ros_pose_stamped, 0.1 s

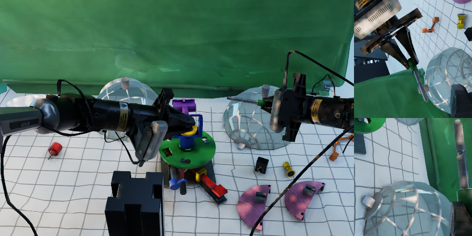R 482 -201 172, 67 61 -42, 60 -12 79, 14. L 371 -20 195, 30 -89 -35, -9 33 -94, 9. Camera -228 -36 718, 76 5 -64, 6 -100 0
right_pose: {position: {x: 0.4816, y: -0.2007, z: 0.1716}, orientation: {x: 0.525, y: 0.659, z: 0.533, w: 0.086}}
right_gripper: {position: 0.0135}
left_pose: {position: {x: 0.3715, y: -0.0204, z: 0.1951}, orientation: {x: -0.121, y: 0.811, z: -0.564, w: 0.098}}
left_gripper: {position: 0.0094}

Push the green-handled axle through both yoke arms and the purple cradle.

right_pose: {position: {x: 0.4567, y: -0.1730, z: 0.1641}, orientation: {x: 0.422, y: 0.720, z: 0.546, w: 0.079}}
right_gripper: {position: 0.0066}
left_pose: {position: {x: 0.3746, y: -0.0266, z: 0.1853}, orientation: {x: -0.110, y: 0.811, z: -0.565, w: 0.106}}
left_gripper: {position: 0.0000}
